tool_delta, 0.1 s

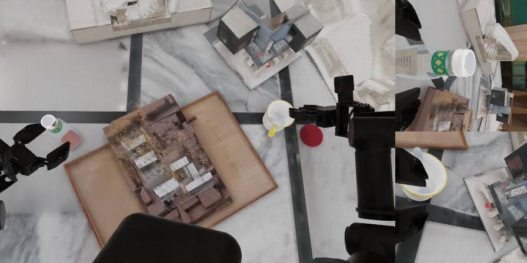R 413 915 380, -37 80 47, 92 25 30, 33. L -373 911 278, 54 41 74, 81 -1 -58, 81. Camera 1020, 7 95 30, 100 -7 0

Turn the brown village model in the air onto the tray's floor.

R508491473501499499501 L502499474500500500501
